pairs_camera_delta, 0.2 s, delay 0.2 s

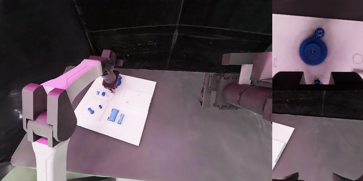R 261 31 397, 4 -20 98, 100 0 -4, 74. L -134 2 665, 8 25 96, 98 18 -13, 10. Camera 566, -3 -57 -82

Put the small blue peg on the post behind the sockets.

R: position x=+0 y=+0 z=+0 rotation rx=-0.1 ry=+0.0 rz=+0.0 | L: position x=-33 y=-29 z=-25 rotation rx=+14.5 ry=+1.1 rz=-5.4 grip=-10
